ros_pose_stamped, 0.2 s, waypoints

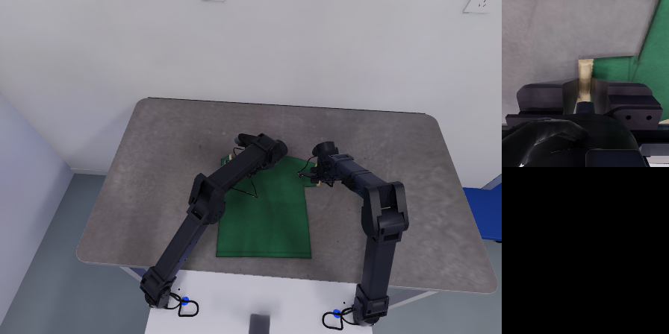R 462 -198 16, 36 2 -93, -8 100 0, 12. L 447 115 78, 32 57 -76, -27 82 50, 12. Camera -138 25 972, 55 4 -83, 8 -100 1
right_pose: {position: {x: 0.4625, y: -0.1975, z: 0.0164}, orientation: {x: -0.038, y: 0.982, z: 0.005, w: 0.185}}
right_gripper: {position: 0.0119}
left_pose: {position: {x: 0.4474, y: 0.1154, z: 0.0780}, orientation: {x: -0.084, y: 0.934, z: 0.285, w: 0.198}}
left_gripper: {position: 0.0120}

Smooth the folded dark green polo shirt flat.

right_pose: {position: {x: 0.4623, y: -0.1975, z: 0.0164}, orientation: {x: -0.038, y: 0.982, z: 0.005, w: 0.186}}
right_gripper: {position: 0.0000}
left_pose: {position: {x: 0.4482, y: 0.1071, z: 0.0755}, orientation: {x: -0.081, y: 0.941, z: 0.264, w: 0.195}}
left_gripper: {position: 0.0301}
